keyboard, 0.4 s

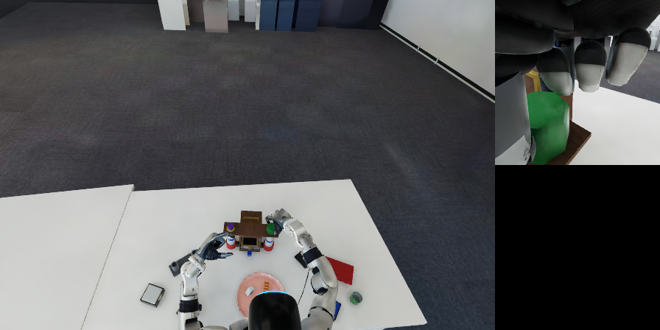R 127 954 547, -9 100 -3, 47 1 -88, 39, tips -14 -72 126, -15 -124 125, -1 -82 78, 13 -84 73, 29 -89 66. L -35 866 424, 100 -6 -7, 4 -46 89, 47, tips 18 59 136, 17 120 134, 20 80 82, 32 83 74, 44 86 63. Camera 1125, 2 73 68, 100 -3 0

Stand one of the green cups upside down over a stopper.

R> r7 w1 z13 thumb -2 5 1 index -1 -3 0 L> z5
